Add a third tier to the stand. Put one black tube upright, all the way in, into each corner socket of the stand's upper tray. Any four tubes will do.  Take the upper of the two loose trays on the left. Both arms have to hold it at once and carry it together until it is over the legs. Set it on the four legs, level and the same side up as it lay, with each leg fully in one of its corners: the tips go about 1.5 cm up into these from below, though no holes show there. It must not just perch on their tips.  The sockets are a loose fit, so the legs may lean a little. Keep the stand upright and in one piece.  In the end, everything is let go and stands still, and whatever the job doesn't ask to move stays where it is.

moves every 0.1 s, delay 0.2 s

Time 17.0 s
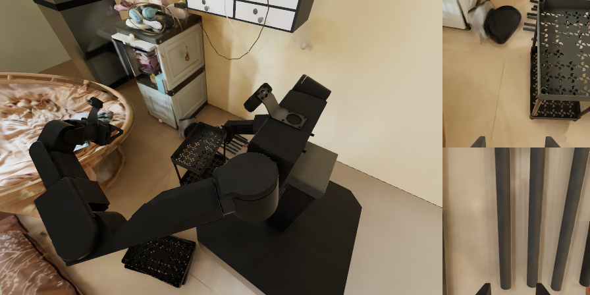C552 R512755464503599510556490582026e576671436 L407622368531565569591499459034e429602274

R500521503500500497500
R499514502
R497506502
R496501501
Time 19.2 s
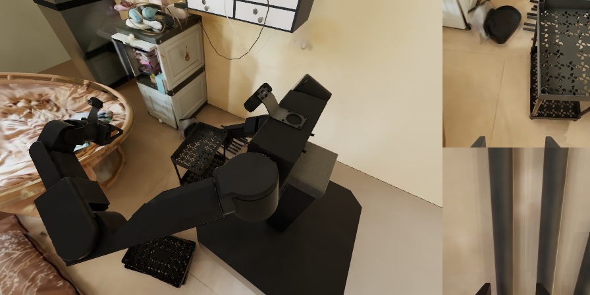C552 R511767465507599510556488582026e563671435 L407622368531565569591499459034e429602274

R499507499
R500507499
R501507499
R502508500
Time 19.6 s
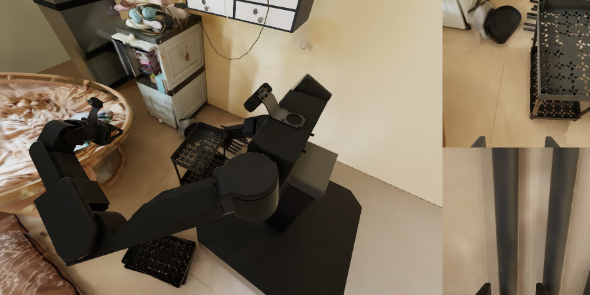C552 R511769465507599510556488582026e561671434 L407622368531565569591499459034e429602274

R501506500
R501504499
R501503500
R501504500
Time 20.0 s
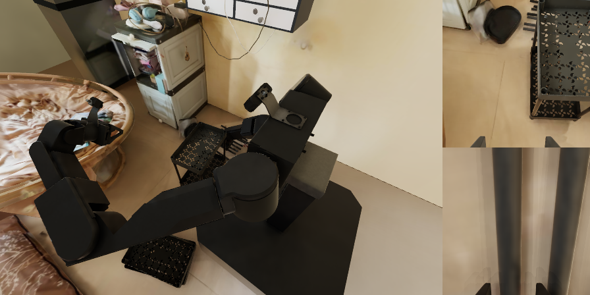C552 R511772465507599510556488582026e558671434 L407622368531565569591499459034e429602274

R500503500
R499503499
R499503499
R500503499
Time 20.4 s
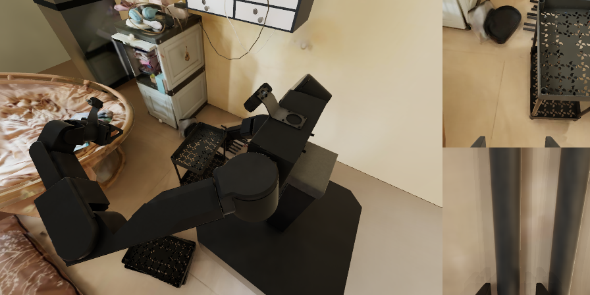C552 R511773465507599510556488582026e557670434 L407622368531565569591499459034e429602274

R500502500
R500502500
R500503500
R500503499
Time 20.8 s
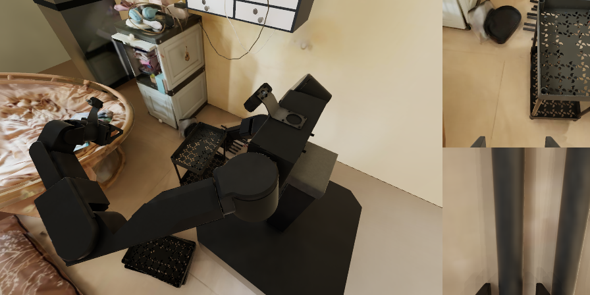C552 R511774465507599510556488582026e555670434 L407622368531565569591499459034e429602274

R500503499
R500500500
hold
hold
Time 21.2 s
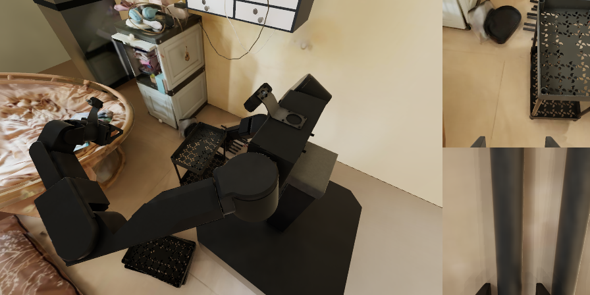C552 R511774465508599509556488582026e554670434 L407622368531565569591499459034e429602274

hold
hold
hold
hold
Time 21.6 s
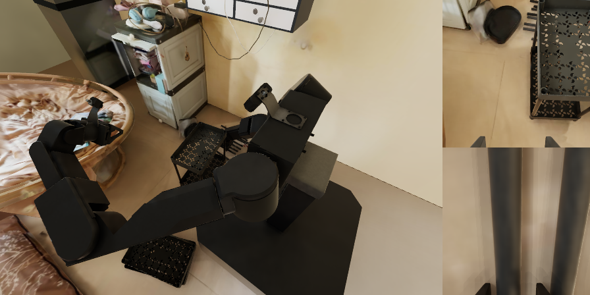C552 R511774465508599510556488582026e554669434 L407622368531565569591499459034e429602274

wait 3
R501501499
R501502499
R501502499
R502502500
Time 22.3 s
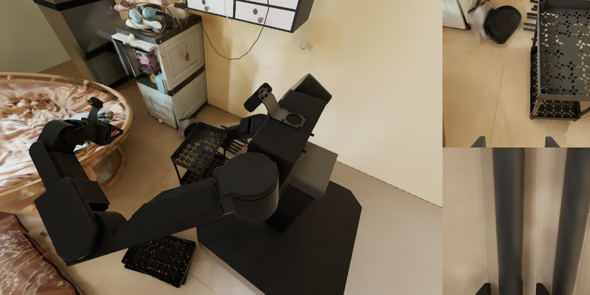C552 R510774466507599510556488582026e554669434 L407622368531565569591499459034e429602274

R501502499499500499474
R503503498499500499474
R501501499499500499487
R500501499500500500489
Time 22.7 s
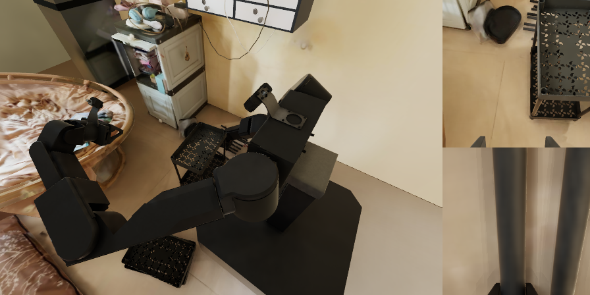C552 R511774466507599510556488582013e554670434 L407622368531565569591499459034e429602274

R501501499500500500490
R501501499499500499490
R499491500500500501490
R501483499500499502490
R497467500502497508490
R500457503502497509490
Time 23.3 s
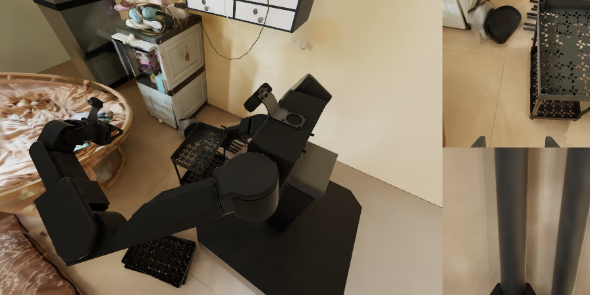C552 R510772465507599510555488583012e556670434 L407622368531565569591499459034e429602274

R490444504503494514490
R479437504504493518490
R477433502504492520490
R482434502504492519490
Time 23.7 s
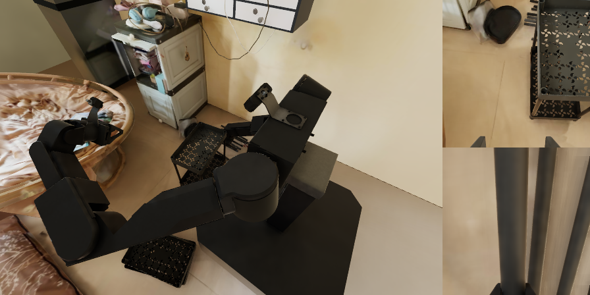C552 R510757466496599513551491586012e576670436 L407622368531565569591499459034e429602274

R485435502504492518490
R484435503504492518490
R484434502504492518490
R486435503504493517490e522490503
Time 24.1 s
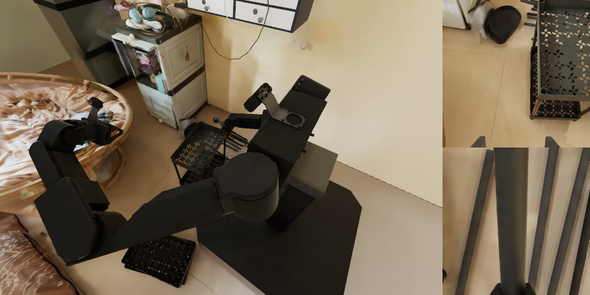C552 R503732467471594517542497590012e590666439 L407622368531565569591499459034e429602274

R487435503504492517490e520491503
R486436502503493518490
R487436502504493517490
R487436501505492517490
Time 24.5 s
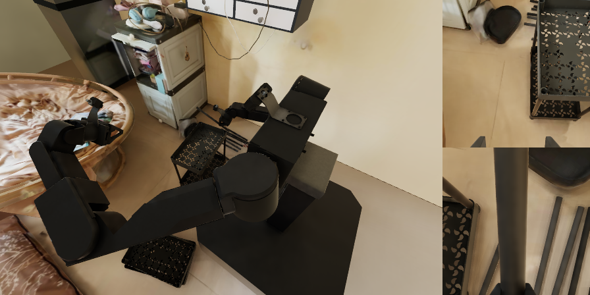C552 R496708467448583517532501595012e597662441 L407622368531565569591499459034e429602274

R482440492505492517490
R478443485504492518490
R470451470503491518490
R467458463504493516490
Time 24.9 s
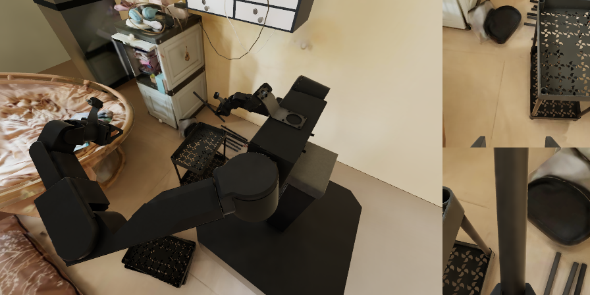C552 R490686465429568515522501598012e600659442 L407622368531565569591499459034e429602274

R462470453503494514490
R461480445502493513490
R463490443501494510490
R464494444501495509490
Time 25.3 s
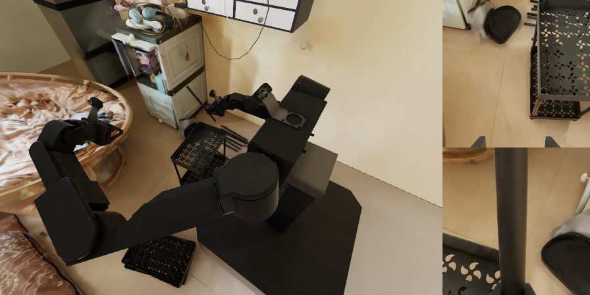C552 R478673451416552512513499599012e595664439 L407622368531565569591499459034e429602274

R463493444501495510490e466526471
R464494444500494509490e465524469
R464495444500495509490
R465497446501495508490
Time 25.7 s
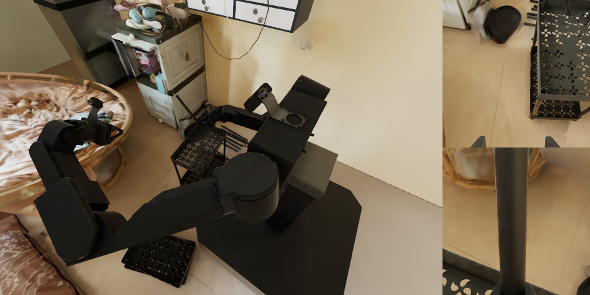C552 R465672430409542508507497600012e584674429 L407622368531565569591499459034e429602274

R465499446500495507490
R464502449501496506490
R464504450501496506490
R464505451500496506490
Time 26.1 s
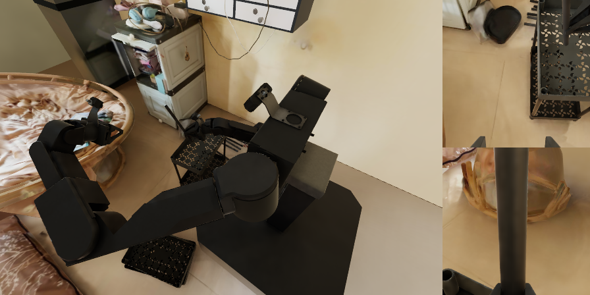C552 R453670408404529503502494600012e571681417 L407622368531565569591499459034e429602274

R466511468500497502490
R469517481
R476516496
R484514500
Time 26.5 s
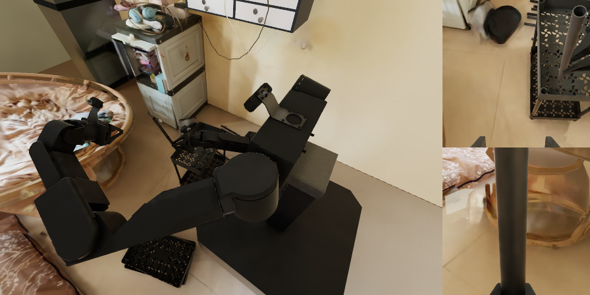C552 R440671391402522499497494600012e561684407 L407622368531565569591499459034e429602274

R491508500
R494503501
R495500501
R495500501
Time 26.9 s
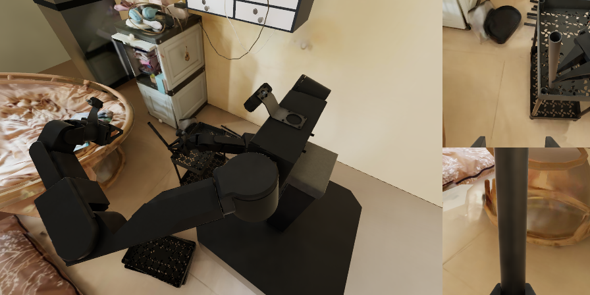C552 R436675390403523499497493600012e556684406 L407622368531565569591499459034e429602274

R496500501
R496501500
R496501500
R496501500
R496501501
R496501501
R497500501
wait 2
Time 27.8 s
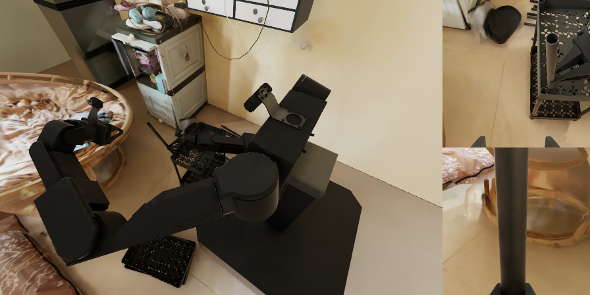C552 R435675390403523499497493600012e556683406 L407622368531565569591499459034e429602274

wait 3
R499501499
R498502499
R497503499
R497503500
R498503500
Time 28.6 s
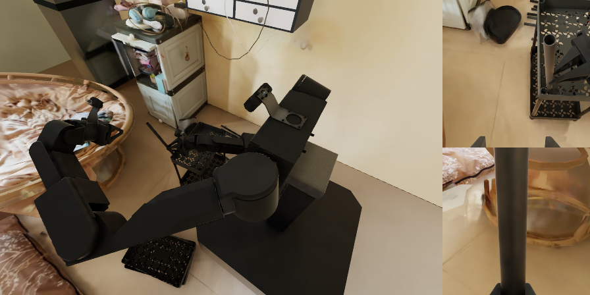C552 R435676390403523499497493600012e555683406 L407622368531565569591499459034e429602274

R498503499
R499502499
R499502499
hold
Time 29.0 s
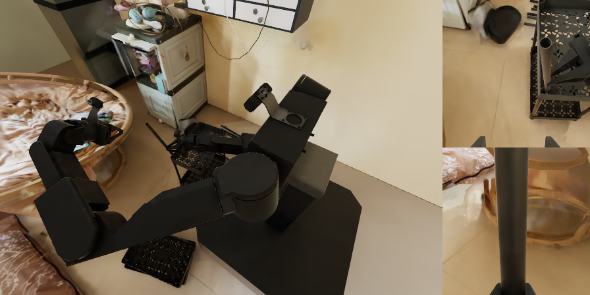C552 R434677390403523499497493600012e555683406 L407622368531565569591499459034e429602274

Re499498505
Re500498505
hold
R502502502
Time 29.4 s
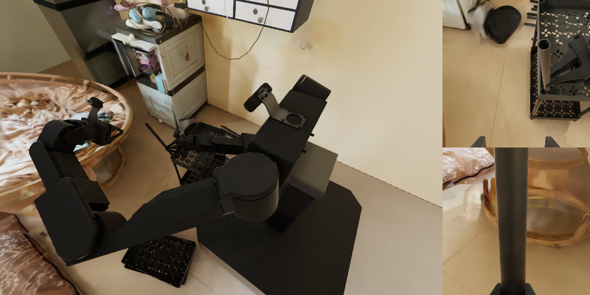C552 R433677390403523499498493600012e554683406 L407622368531565569591499459034e429602274

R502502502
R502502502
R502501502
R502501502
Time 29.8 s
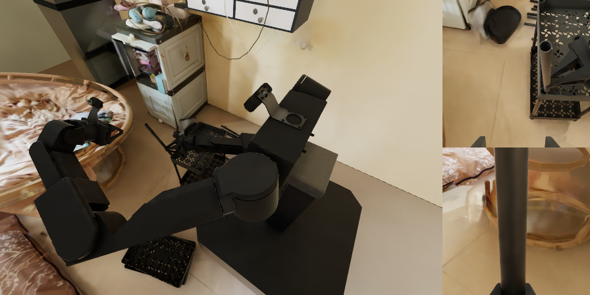C552 R433676390403523499497493600012e554683407 L407622368531565569591499459034e429602274

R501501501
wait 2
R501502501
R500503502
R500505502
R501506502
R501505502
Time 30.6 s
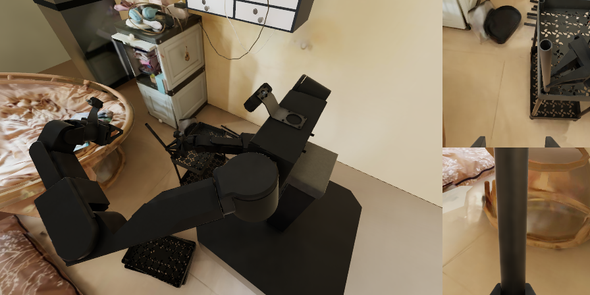C552 R433677390403523499497493600012e554683407 L407622368531565569591499459034e429602274

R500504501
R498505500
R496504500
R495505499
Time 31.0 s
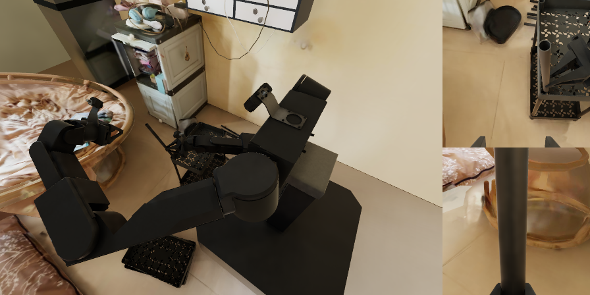C552 R433677390403522499497493600012e554683407 L407622368531565569591499459034e429602274

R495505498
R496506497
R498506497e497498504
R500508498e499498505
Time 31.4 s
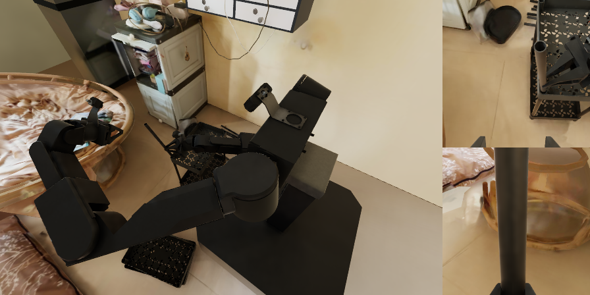C552 R431677391402522499498492600012e553682408 L407622368531565569591499459034e429602274

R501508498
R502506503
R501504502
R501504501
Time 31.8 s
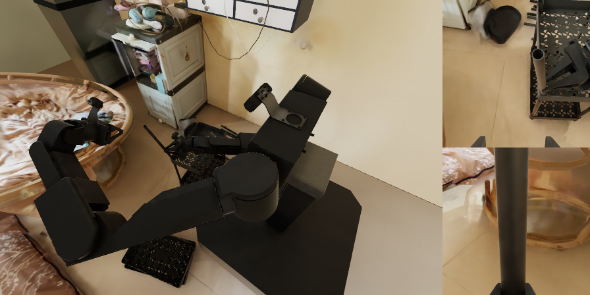C552 R431679389403523499497493600012e552682408 L407622368531565569591499459034e429602274

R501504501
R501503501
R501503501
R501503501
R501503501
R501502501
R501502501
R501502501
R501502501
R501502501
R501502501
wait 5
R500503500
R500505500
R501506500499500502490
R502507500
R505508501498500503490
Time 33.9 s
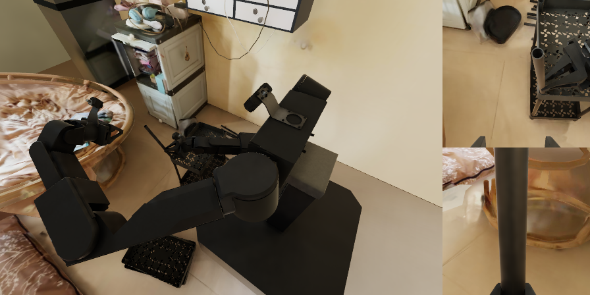C552 R431679390402521499497493600012e552682409 L407622368531565569591499459034e429602274

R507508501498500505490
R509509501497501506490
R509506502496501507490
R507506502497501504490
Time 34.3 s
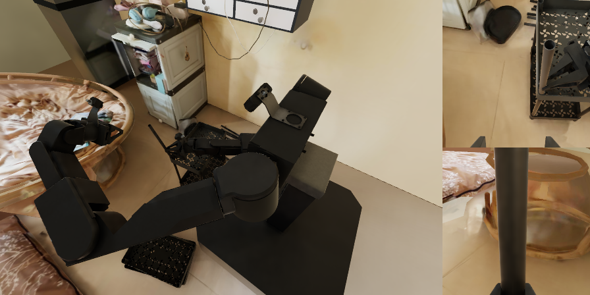C552 R432680390401513498497494600012e554682409 L407622368531565569591499459034e429602274

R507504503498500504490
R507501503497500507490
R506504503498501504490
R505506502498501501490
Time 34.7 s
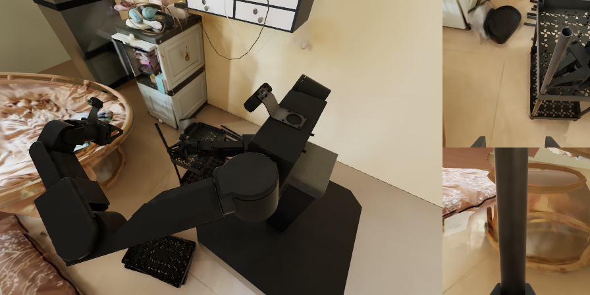C552 R434680391400504498498498600012e558683408 L407622368531565569591499459034e429602274

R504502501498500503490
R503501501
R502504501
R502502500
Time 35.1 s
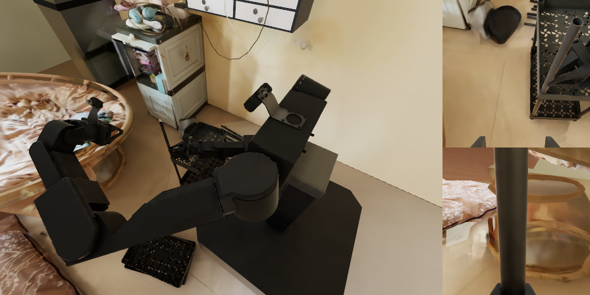C552 R436680391400499498498500600012e559684408 L407622368531565569591499459034e429602274

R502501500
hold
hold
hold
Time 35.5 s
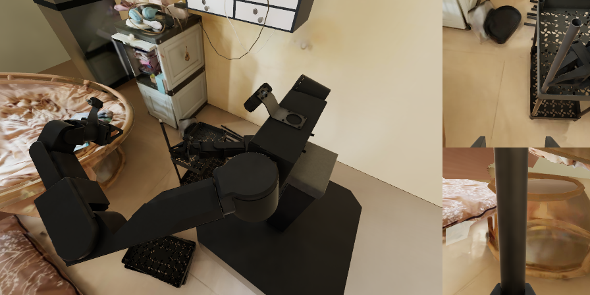C552 R436681392400499498498500600012e560684408 L407622368531565569591499459034e429602274

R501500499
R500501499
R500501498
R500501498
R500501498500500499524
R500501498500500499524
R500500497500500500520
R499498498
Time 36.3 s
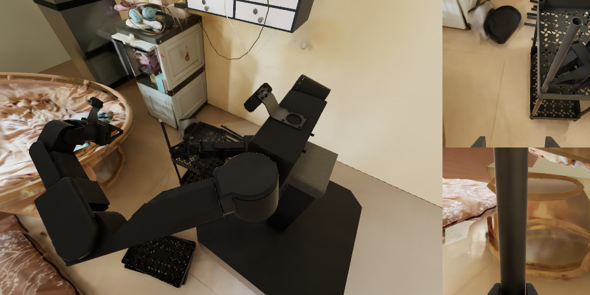C552 R436681392400499498498500600023e560684407 L407622368531565569591499459034e429602274

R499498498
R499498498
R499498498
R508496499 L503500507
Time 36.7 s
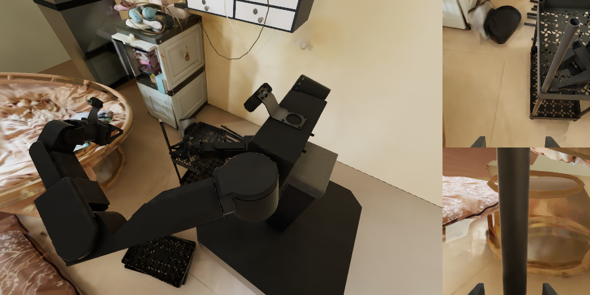C552 R436682392400500498498500600034e561684407 L407622368531565569591499459034e429602274

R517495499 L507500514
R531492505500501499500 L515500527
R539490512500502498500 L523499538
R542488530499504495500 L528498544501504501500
